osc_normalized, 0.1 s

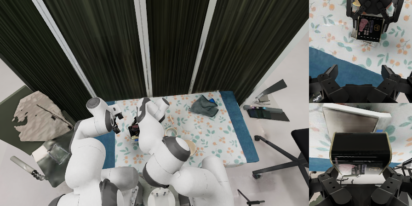R 362 202 100, -30 65 -70, -93 -38 4, 84. L 336 304 226, 9 -11 -99, -87 -50 -2, 85. Camera -116 24 1233, 53 3 -85, 3 -100 -2

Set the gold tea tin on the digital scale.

[0.001, 0.001, -0.025, 0.000, 0.000, 0.000, -0.03, 0.000, 0.000, 0.000, 0.000, 0.000, 0.000, -1.00]
